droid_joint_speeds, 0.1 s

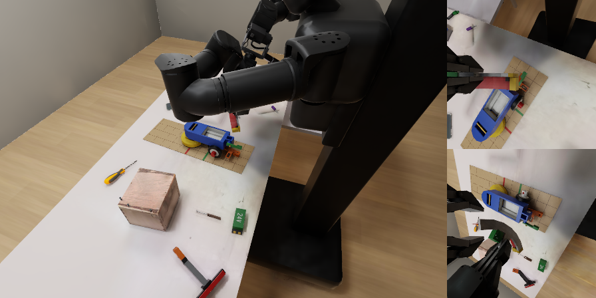R joints -60 -70 71 -147 42 -26 54, 261 -72 334, 25 50 -83, -36 85 40, 43. L joints -89 33 -99 -125 -43 -55 -54, 236 13 280, 3 -24 -97, 90 42 -8, 7. Camera 57 743 851, 21 -65 -73, -95 -31 0

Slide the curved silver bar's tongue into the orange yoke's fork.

[0.06, 0.12, 0.07, 0.09, 0.15, 0.02, -0.01, 0.59, -0.01, 0.00, 0.00, -0.01, 0.00, -0.01, 0.00, 1.00]
